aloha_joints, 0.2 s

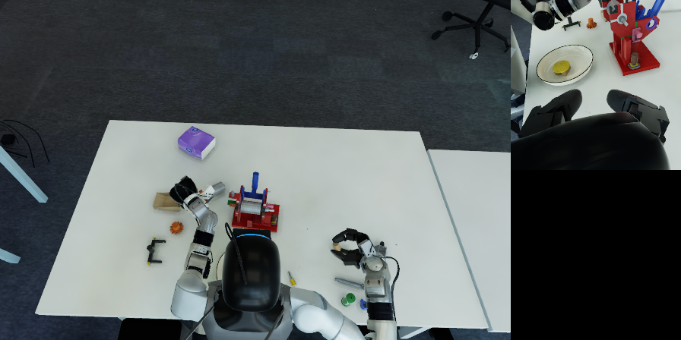R joints 42 -65 -55 -31 48 40 22, 191 -253 155, 18 88 -44, 95 -28 -16, 29, tips -14 66 129, -15 103 127, -50 43 60. L joints -44 9 -2 15 85 56 -26, 398 205 82, 37 -10 -93, 80 54 26, 39, tips 9 58 125, 10 104 132, 45 40 55. Camera -152 3 1053, 56 -1 -83, 2 -100 3
[-0.765, 0.148, -0.039, 0.265, 1.479, 0.974, -0.461, 0.40, 0.009, 0.058, 0.125, 0.010, 0.104, 0.132, 0.045, 0.040, 0.055, 0.728, -1.127, -0.959, -0.542, 0.844, 0.692, 0.386, 0.30, -0.014, 0.066, 0.129, -0.015, 0.103, 0.127, -0.050, 0.043, 0.060]

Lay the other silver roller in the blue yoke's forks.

[-0.765, 0.148, -0.039, 0.265, 1.479, 0.974, -0.461, 0.46, 0.009, 0.058, 0.125, 0.010, 0.104, 0.132, 0.045, 0.040, 0.055, 0.821, -1.081, -1.002, -0.427, 0.627, 0.478, 0.535, 0.37, -0.014, 0.066, 0.129, -0.015, 0.102, 0.126, -0.050, 0.043, 0.060]
